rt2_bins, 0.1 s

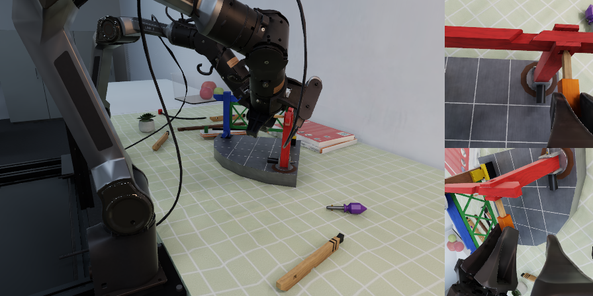R 302 -188 182, 43 59 -69, -64 -34 -69, 29. L 360 -94 174, 47 -45 -76, -68 -74 1, 13. Camera -46 -676 337, 42 84 -34, 89 -45 0

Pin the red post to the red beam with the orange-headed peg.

0 128 128 128 128 128 128 178 128 128 128 128 128 128 255
